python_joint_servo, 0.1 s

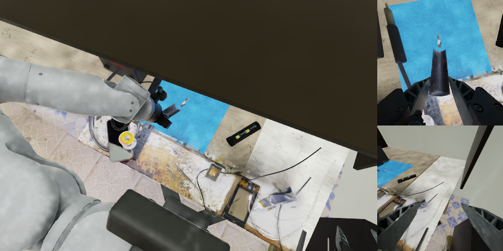R joints 6 51 -33 -120 49 8 33, 246 -405 179, 75 28 -60, 36 -93 2, 82. L joints -5 -17 41 -127 -118 25 43, 316 218 80, 29 -8 -95, -22 -98 2, 36. Camera 94 -6 839, 30 16 -94, 46 -89 0
right.servo_j([0.098, 0.882, -0.579, -2.103, 0.848, 0.131, 0.575])
right.gripper.move(0.082)
left.servo_j([-0.088, -0.300, 0.711, -2.210, -2.061, 0.438, 0.754])
left.gripper.move(0.036)

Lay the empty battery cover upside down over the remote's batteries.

right.servo_j([0.091, 0.848, -0.620, -2.169, 0.733, 0.099, 0.523])
left.servo_j([-0.108, -0.271, 0.690, -2.220, -2.121, 0.447, 0.726])
left.gripper.move(0.025)
